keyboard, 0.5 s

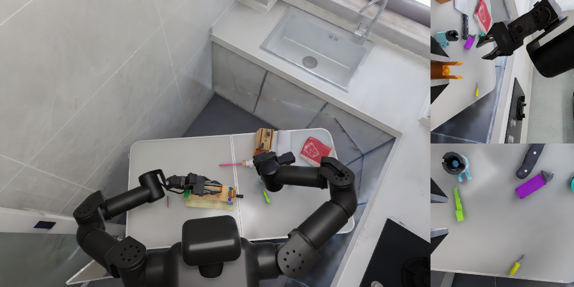R 271 1195 248, 30 91 -29, 25 -36 -90, 30. L 11 1117 205, 95 28 -9, -9 -1 -100, 19. Camera 1373, 0 93 35, 100 0 0

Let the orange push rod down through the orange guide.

R> f10 s1 i13 e16 l3 x1 L> r1 x14
